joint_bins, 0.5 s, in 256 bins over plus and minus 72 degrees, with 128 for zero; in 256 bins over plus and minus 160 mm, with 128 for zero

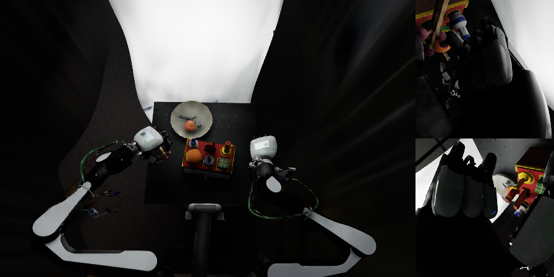R joints 5 -41 24 -63 -65 -13, 378 -203 190, 12 19 -98, -99 4 -12, 67, tips 39 117 70, 42 27 81, 23 76 1, 39 72 -12, 53 71 -25. L joints 35 -35 59 44 -35 1, 401 186 141, -33 -68 -66, 81 -56 17, 33, tips 33 -101 76, 36 -46 84, 15 -76 10, 30 -76 -4, 44 -76 -15. Camera 64 6 1184, 37 0 -93, 3 -100 1

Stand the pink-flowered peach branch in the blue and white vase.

129 127 129 129 127 127 195 128 128 128 128 128 128 128 128 128 128 128 128 128 128 128 100 114 145 164 142 30 0 128 128 128 128 128 128 128 128 128 128 128 128 128 128 128
